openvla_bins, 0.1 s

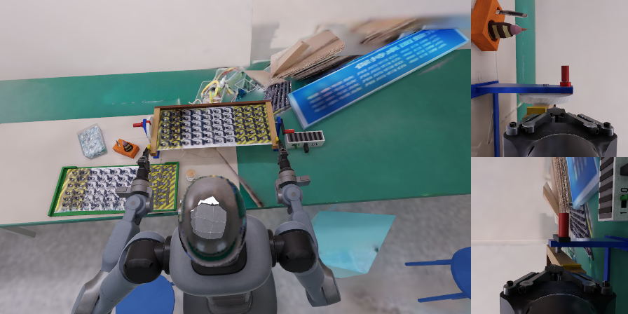R 208 -75 1227, -7 -80 59, 1 59 81, 0. L -414 -38 1210, -7 -80 59, -1 -59 -80, 0. Camera 1245, 0 -47 -88

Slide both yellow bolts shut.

126 128 128 128 128 128 0 130 128 128 128 128 128 0
